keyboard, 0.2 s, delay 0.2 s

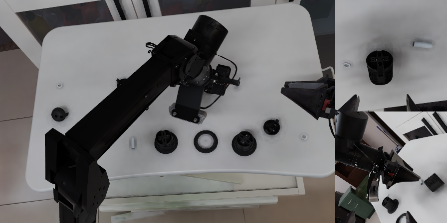R 140 677 338, -93 7 37, 29 75 60, 49. L -21 766 421, 11 93 34, -94 -1 33, 50. Camera 849, -12 90 41, 99 13 0

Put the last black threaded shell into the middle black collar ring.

R> d2 r1 w3 k2 q1 j2 L> f2
